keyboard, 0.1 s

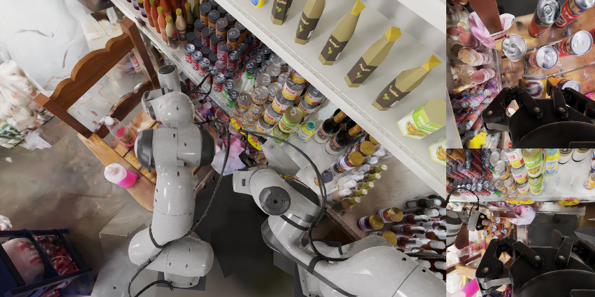R 116 912 226, -1 89 46, 69 34 -63, 89. L -203 1238 540, 5 97 -22, -81 -9 -58, 56. Camera 1335, 0 95 30, 100 0 0

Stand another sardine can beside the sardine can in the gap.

L> d6 r10 s7 i2 e3 l1 x40
